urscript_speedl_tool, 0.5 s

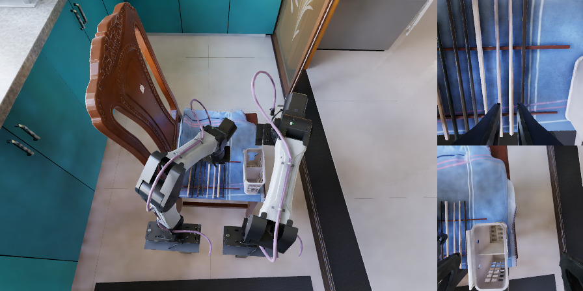R 189 659 411, 4 89 46, 100 0 -8, 90. L -3 860 423, 5 99 15, 100 -4 -5, 15. Camera 970, 0 87 50, 100 0 0

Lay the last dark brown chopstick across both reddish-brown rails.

speedl(in_tool([0.000, 0.000, 0.000, 0.00, 0.00, 0.00]), a=5) # right
rq_move(0) # right
speedl(in_tool([-0.053, -0.045, -0.107, 0.01, 0.25, -0.01]), a=5) # left
rq_move(215) # left
